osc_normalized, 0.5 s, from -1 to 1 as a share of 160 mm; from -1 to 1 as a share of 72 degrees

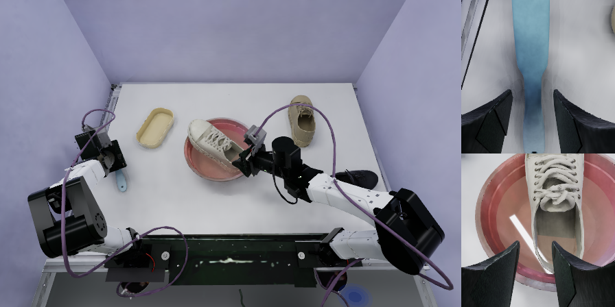R 280 -15 146, 52 79 -30, 82 -57 -8, 35. L 318 441 41, 61 24 -75, 37 -93 0, 47. Camera -111 12 849, 50 0 -86, 0 -100 0

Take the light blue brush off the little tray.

[-0.001, -0.001, -0.002, 0.000, 0.000, 0.000, 0.20, 0.001, 0.003, -0.010, -0.003, 0.001, -0.003, 0.94]
